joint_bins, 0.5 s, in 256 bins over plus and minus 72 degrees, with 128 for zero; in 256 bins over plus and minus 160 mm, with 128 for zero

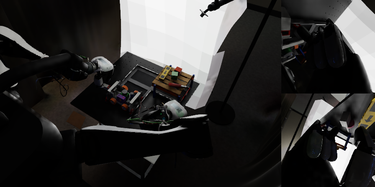R joints -50 -45 32 76 67 -94, 374 -226 54, 37 59 -72, -88 48 -5, 39, tips 36 103 71, 37 39 77, 23 74 6, 39 72 -7, 54 70 -19. L joints 27 -56 34 90 57 -36, 388 128 75, 1 -48 -88, 100 -3 3, 26, tips 36 -100 74, 36 -48 76, 19 -74 13, 34 -73 -1, 49 -73 -14. Camera -164 -429 899, 55 34 -77, 53 -85 0

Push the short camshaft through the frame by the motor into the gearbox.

128 125 129 139 135 130 125 128 128 128 128 128 128 128 128 128 128 128 128 128 128 128 128 128 128 128 128 128 87 128 128 128 128 128 128 128 128 128 128 128 128 128 128 128
